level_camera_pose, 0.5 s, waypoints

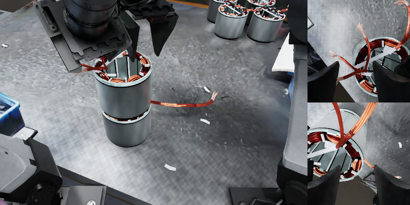R -14 242 382, -18 98 7, 82 11 56, 54. L -102 232 334, -33 72 61, 83 -9 55, 55. Camera 456, 2 71 70, 100 -2 0
R497560346482598507582511556054 L474558333467572561583491555055

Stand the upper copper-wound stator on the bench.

R497569345495600502583503556050 L475569333462572557583500556050
